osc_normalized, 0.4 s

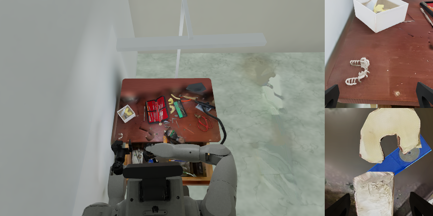R 370 50 -122, 3 0 -100, -39 92 -1, 68. L 446 238 28, 93 -2 -38, -1 -100 2, 89. Camera 67 -29 1210, 47 -1 -88, -5 -100 -1

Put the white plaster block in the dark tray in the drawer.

[-0.126, -0.009, 0.419, 0.007, 0.005, 0.003, -0.53, 0.000, 0.000, 0.000, 0.000, 0.000, 0.000, -0.98]
